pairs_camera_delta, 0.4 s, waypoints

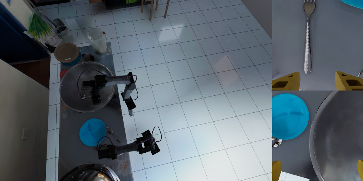R -346 62 1031, -43 54 72, -47 -82 33, 93. L -228 513 1097, -31 38 87, 29 -84 47, 39. Camera 1302, 0 -38 -93

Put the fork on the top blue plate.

L: position x=-20 y=+7 z=-3 rotation rx=+0.7 ry=-0.2 rz=+4.6 grip=-1
